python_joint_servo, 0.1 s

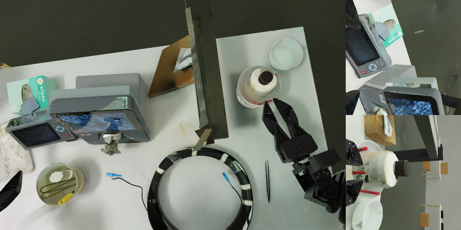R joints 114 -118 -41 -102 -52 -54 -45, 422 -226 109, 91 33 -25, 33 -94 -2, 21. L joints 33 7 61 -139 1 44 -76, 263 454 209, 76 -29 -59, -36 -93 0, 92. Camera 284 -1 840, 14 7 -99, 0 -100 -7
right.servo_j([1.994, -2.066, -0.717, -1.777, -0.916, -0.949, -0.783])
right.gripper.move(0.021)
left.servo_j([0.575, 0.124, 1.069, -2.425, 0.014, 0.776, -1.333])
left.gripper.move(0.092)

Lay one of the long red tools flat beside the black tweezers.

right.servo_j([2.001, -2.076, -0.722, -1.762, -0.924, -0.962, -0.777])
right.gripper.move(0.000)
